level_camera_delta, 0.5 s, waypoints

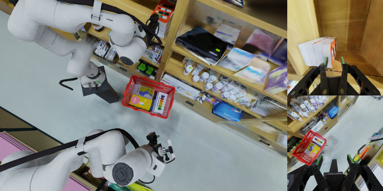R 92 743 -103, 46 88 13, 28 -1 -96, 90. L 83 631 595, 48 17 86, 9 -99 15, 52. Camera 782, 0 97 22, 100 0 0

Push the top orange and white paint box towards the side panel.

R500500500500500500501 L469502446499500500500
